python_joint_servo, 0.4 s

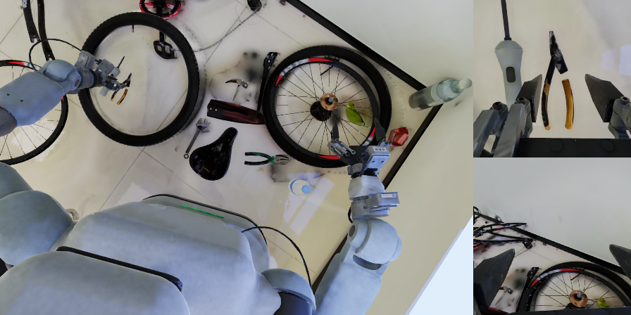R joints -101 63 70 135 40 -33 -23, 417 -328 522, 93 25 -28, 26 -97 0, 101. L joints 23 -28 53 -58 -68 23 20, 437 491 64, 28 -16 -95, -30 -95 7, 49. Camera 209 -73 1204, 5 1 -100, 27 -96 1
right.servo_j([-1.759, 1.091, 1.230, 2.353, 0.700, -0.576, -0.399])
right.gripper.move(0.101)
left.servo_j([0.404, -0.488, 0.926, -1.020, -1.188, 0.404, 0.357])
left.gripper.move(0.049)

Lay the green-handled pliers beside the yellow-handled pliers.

left.servo_j([0.388, -0.428, 0.919, -1.137, -1.185, 0.428, 0.331])
left.gripper.move(0.050)
